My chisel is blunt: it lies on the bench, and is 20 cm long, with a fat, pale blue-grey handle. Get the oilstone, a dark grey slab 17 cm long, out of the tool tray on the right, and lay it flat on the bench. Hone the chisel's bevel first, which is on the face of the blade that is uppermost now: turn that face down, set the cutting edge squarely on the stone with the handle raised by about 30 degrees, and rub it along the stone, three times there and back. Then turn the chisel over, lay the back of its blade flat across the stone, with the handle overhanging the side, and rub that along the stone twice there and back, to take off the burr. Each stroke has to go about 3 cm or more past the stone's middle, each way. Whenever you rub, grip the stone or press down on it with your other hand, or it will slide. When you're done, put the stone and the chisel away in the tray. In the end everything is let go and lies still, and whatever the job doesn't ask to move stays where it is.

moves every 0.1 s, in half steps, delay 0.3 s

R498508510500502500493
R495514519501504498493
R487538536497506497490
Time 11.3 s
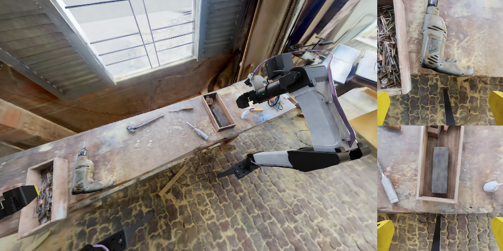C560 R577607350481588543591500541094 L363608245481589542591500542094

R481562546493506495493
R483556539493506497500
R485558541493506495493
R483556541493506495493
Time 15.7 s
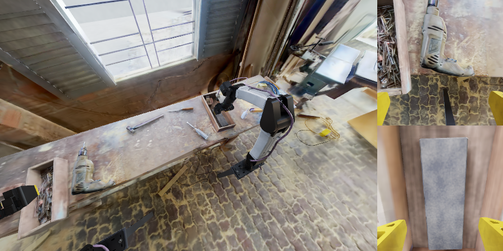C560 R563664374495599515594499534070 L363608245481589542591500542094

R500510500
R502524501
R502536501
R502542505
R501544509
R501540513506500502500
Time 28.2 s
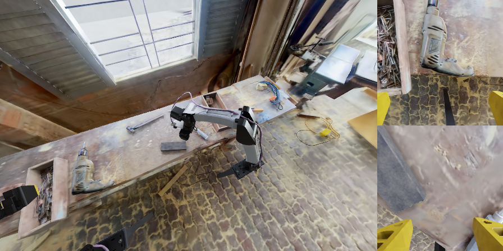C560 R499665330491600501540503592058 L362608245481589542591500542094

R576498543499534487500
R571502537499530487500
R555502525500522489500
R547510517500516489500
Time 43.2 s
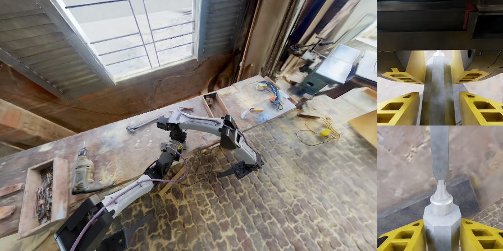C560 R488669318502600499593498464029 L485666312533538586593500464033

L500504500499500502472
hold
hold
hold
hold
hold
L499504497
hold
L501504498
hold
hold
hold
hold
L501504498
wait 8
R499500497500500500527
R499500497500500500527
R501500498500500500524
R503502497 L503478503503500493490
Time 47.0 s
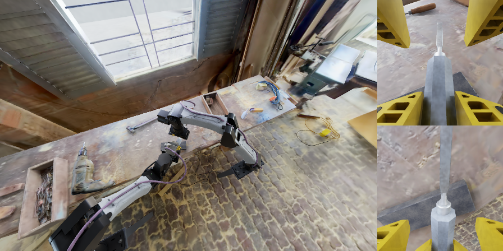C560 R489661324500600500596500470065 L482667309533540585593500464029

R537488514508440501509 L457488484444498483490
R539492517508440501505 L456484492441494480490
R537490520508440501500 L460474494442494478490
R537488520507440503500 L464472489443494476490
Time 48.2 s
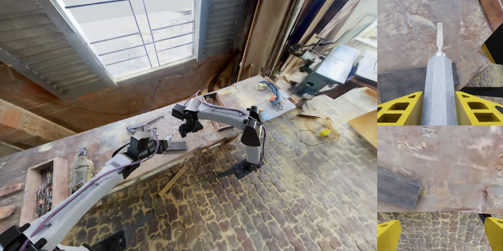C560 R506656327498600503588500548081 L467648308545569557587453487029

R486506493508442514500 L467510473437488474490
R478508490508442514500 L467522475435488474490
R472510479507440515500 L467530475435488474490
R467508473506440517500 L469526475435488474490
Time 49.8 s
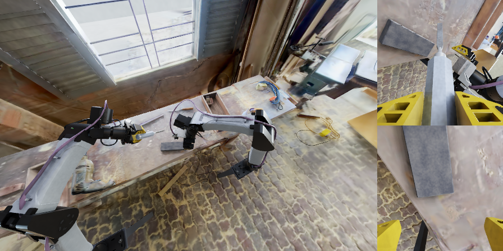C560 R498664317479598502503498600081 L443630313571566525543431558029

R479550488494494500500 L472526479439484458490
R485554488493494497500 L471524481441484457490
R491544490493496497500 L468524482441484457490
R495534492494496498500 L469524480442484455490
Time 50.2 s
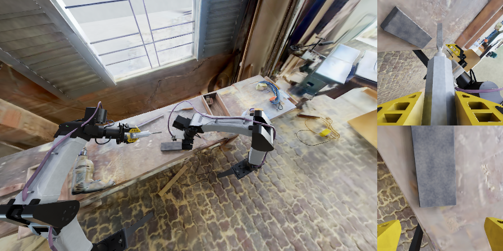C560 R494665316474597503497496600081 L436631313578559521527438574029

R495526490494496500500 L469528480441484452490
R497524490494496500500 L469530480441484452490
R497526490494496500500 L470536478440484450490
R499526491494496498500 L468542477438484449490
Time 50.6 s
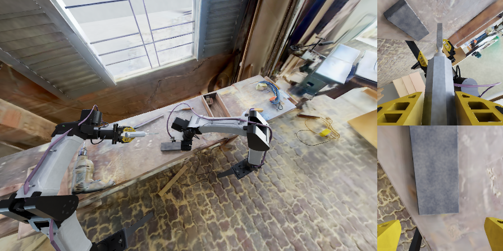C560 R493668315475597502496497600081 L429632314584550520511448585029

R499524491494496498500 L468544477437482446490
R500516494 L466542481439482447490
R500506496 L480532484450488456490
L484526486456490458490
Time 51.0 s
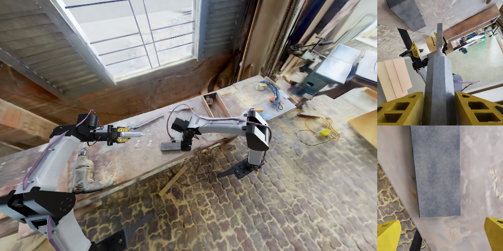C560 R493669315475597501495498600081 L423634313589540521495462592029

L487524484460490459490
L485528484457490461490
L485528484460492464490
L488520487465492468490
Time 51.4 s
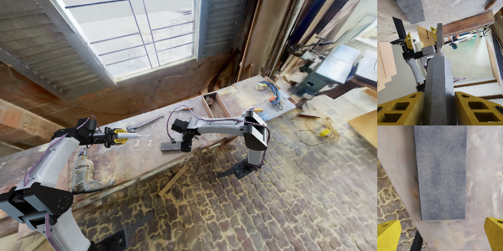C560 R493671314475597499494500600081 L418638313592532523485475596029

L490524486467494468490
L491528484466494470490
L491526484466494470490
L492528482466494472490
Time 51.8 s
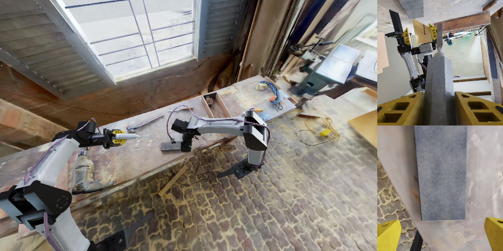C560 R493671314475597499494500600081 L415640313593527525480482596029

L496524483467496473490
L499520485471496474490
L501516485473498475490
L501516485472498477490
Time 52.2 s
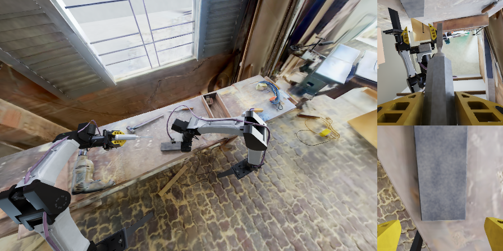C560 R493671314475597499494500600081 L413641312593525526477486596029

L501514485472498477490
L501514485472498477490
L500510487475498480490
L502500488480498484490
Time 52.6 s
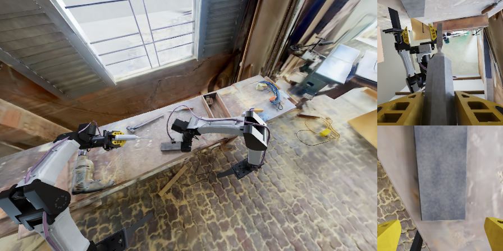C560 R493671314475597499494500600081 L413642312594524526477488596029

L503490491487498489490
L503488491492500493490
L503494493493500497490
L502496494
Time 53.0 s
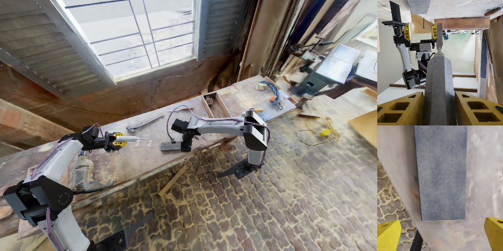C560 R493671314475597499494500600081 L413645311595519525475497597029

hold
hold
hold
R502504501 L506502500
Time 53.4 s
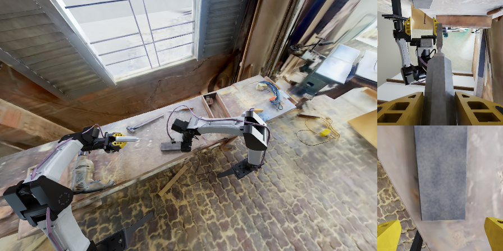C560 R493671314475597499494500600081 L413644310595517524475502597029

R502512501 L513506500502504501490
R502526501 L531518497503508499490
R499538502 L547528494503512497490
R497544503 L560542495502514494490
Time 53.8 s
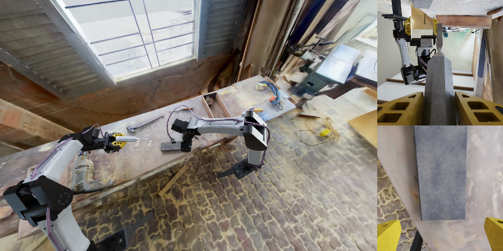C560 R493671314475597499494500600081 L413644311595517524475502597029

R494544504 L564550494501516492490
R493540506 L558554494501514492490
R492532505 L543550495502510494490
R490526505 L532538495502508494490
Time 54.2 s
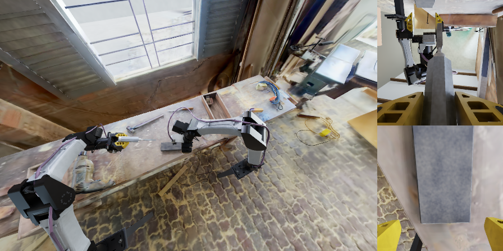C560 R494675314476597499494500600081 L418645310596516521479501598029

R492524505 L527532497504506495490
R494522504 L525532496504506495490
R497522503 L524530498501506496490
R499518504 L520530497
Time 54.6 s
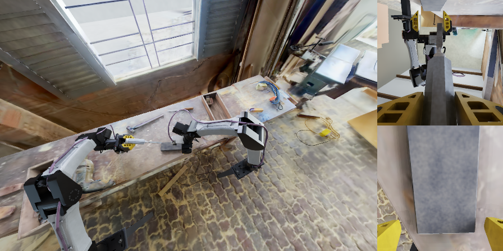C560 R493679314476597499494500600081 L424651310598514516484502599029

R499516504 L518534496
R497514503 L516532497
R499514504 L514528497
R499514502 L514524497
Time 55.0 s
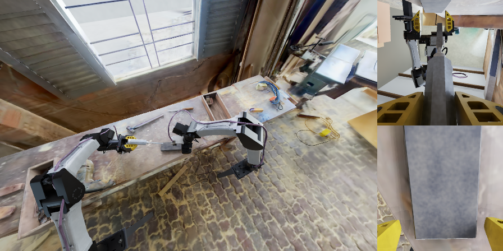C560 R493680314476597499494500600081 L425653309598513515485502599029

R499512502 L514522497
R499506502 L515522495
L515522495
L513520494
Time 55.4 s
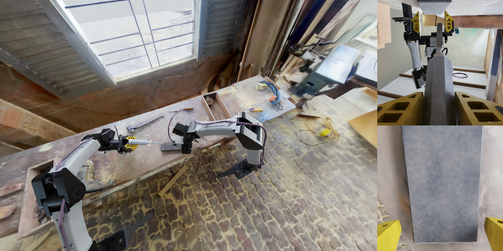C560 R493681314476597499494500600081 L426654310598512515485499599029

L512516496
R502500501500500500460 L507512498
R502500501500500500460 L501508498
R502500501500500500460
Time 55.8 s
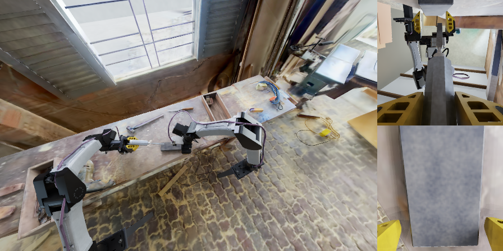C560 R493682314475597499494500600081 L427656309598512514486500599029

R502500501500500500460
R500500500500500500460
R501500498500500500460
hold
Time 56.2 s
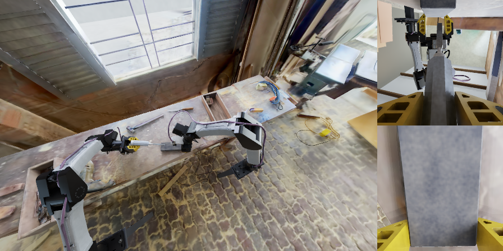C560 R493682314475597499494499600058 L428657309598512513487501599029

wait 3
L499510497500502506490
R502502501 L498522495499502515490
L494530493497504520490
L492534493498504527490
L501526496500506523490
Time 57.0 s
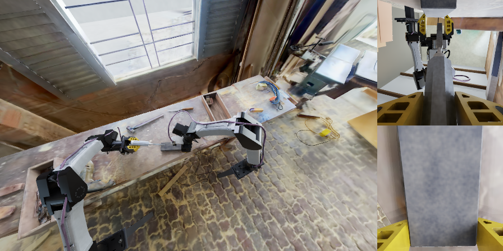C560 R493682314475597499494499600058 L428657309598512513487502599029

L510520502502506518490
L529516509503506516490
L546516515503508514490
L570516520503512516490
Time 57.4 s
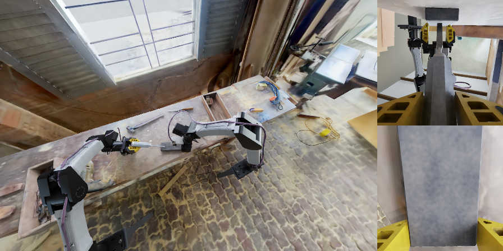C560 R493682314475597499494499600058 L427660308598517512488503599029

L583516523503512516490
L588514527503510516490
L586512532504508517490
L575512532504504517490
